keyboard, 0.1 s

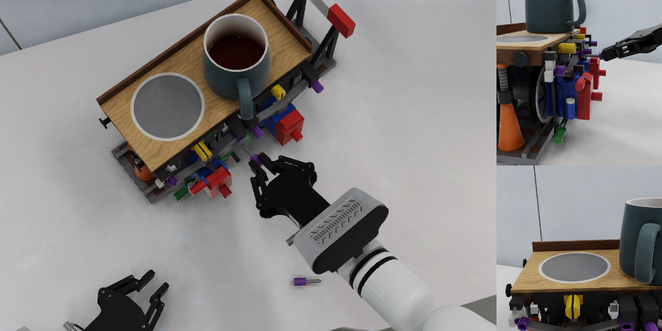R 16 801 250, -58 39 72, 78 0 63, 10. L -127 879 104, 61 33 72, 76 1 -65, 20. Camera 922, 0 96 30, 100 0 0

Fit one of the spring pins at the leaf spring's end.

R> a2 r1 w3 x10 L> x1
